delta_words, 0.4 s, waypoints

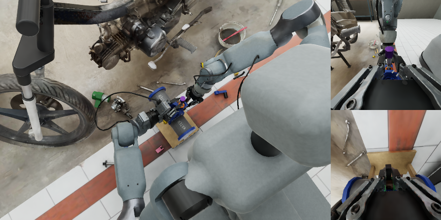R 104 1261 350, -32 91 -25, 58 -2 -81, 16. L 67 1097 325, 76 32 56, 59 -1 -81, 22. Camera 1376, 0 97 25, 100 0 0

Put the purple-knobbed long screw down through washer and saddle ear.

R right 0 close 16 L right 4 down 1 away 5 tipaway 0 close 22
